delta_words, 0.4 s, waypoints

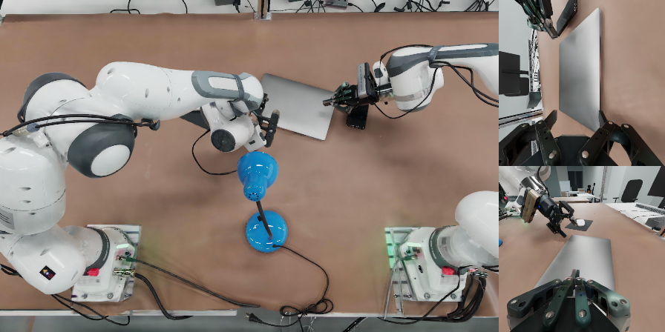R 266 960 562, -82 57 7, 8 1 100, 0. L 33 977 540, 34 69 64, -21 72 -66, 85. Camera 1036, -2 95 32, 100 2 0

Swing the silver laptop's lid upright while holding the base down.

R left 31 down 9 away 52 tipnear 1 cw 5 tipright 5 L left 8 down 3 near 2 tipnear 2 ccw 9 tipright 7 close 1
